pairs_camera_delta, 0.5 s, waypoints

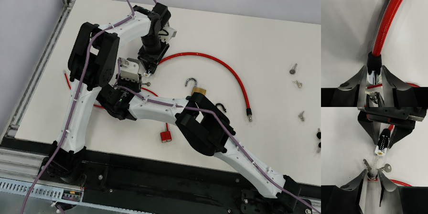R -82 -90 997, 29 -67 68, 95 25 -17, 16. L -34 -146 1044, 13 34 93, 84 46 -28, 23. Camera 867, 1 -49 -87

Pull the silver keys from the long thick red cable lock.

R: position x=-2 y=-2 z=-3 rotation rx=+0.6 ry=-0.8 rz=+0.6 grip=-16 | L: position x=-1 y=-3 z=-1 rotation rx=+0.5 ry=-0.6 rz=-0.3 grip=-23
